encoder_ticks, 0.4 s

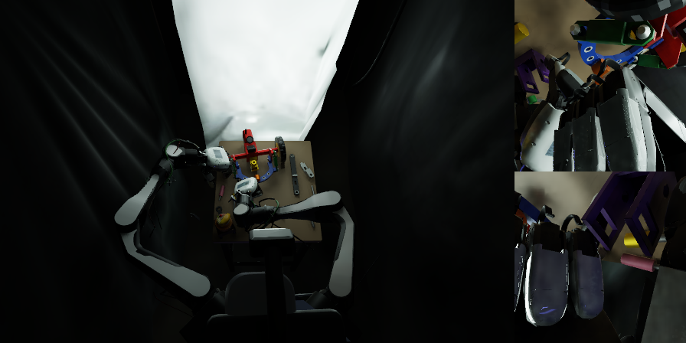R joints -20 -110 65 -76 -84 19, 392 64 21, 3 38 -92, -100 7 0, 47, tips 48 108 63, 50 36 70, 27 74 -2, 39 71 -18, 48 69 -36. L joints 16 -63 93 103 -58 -32, 457 174 101, -48 -32 -82, 55 -84 1, 45, tips 32 -114 65, 36 -37 73, 25 -74 9, 40 -72 -4, 57 -69 -15. Camera -100 38 1163, 49 -1 -87, 1 -100 1
1818,794,2787,1185,1097,2267,47,48,108,63,50,36,70,27,74,-2,39,71,-18,48,69,-36,2234,1336,3108,3219,1391,1688,45,32,-114,65,36,-37,73,25,-74,9,40,-72,-4,57,-69,-15

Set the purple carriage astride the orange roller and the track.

1817,793,2787,1183,1100,2266,0,49,101,62,50,40,68,27,74,-2,39,71,-18,48,69,-36,2234,1336,3108,3219,1391,1688,43,32,-114,65,36,-37,73,25,-74,9,40,-72,-4,57,-69,-15
